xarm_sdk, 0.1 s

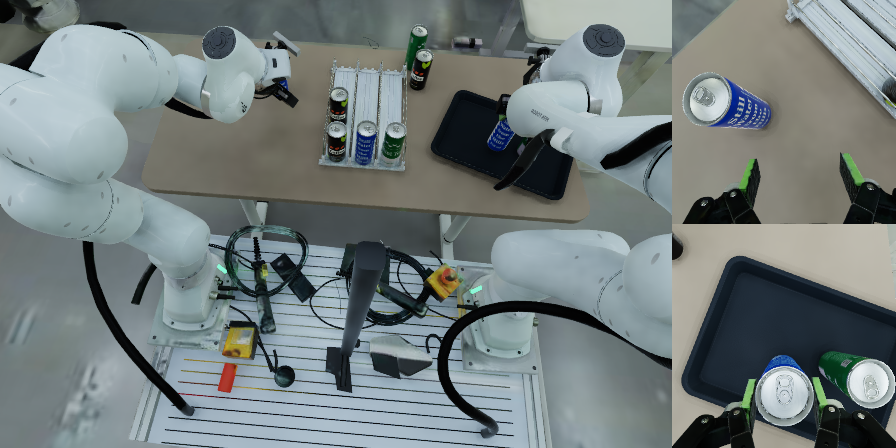R 405 -394 149, 34 0 -94, -1 -100 0, 54. L 476 229 99, 47 -17 -86, -55 -82 -14, 84. Camera -305 16 907, 43 3 -90, 8 -100 1
right.set_servo_cartesian([405.0, -394.2, 149.3, -180.0, -20.1, -0.5])
right.set_gripper_position(541)
left.set_servo_cartesian([476.0, 229.1, 99.1, -170.7, -28.8, -38.3])
left.set_gripper_position(844)

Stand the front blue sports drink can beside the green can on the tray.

right.set_servo_cartesian([407.4, -396.8, 137.9, -180.3, -20.2, -0.3])
right.set_gripper_position(132)
left.set_gripper_position(850)
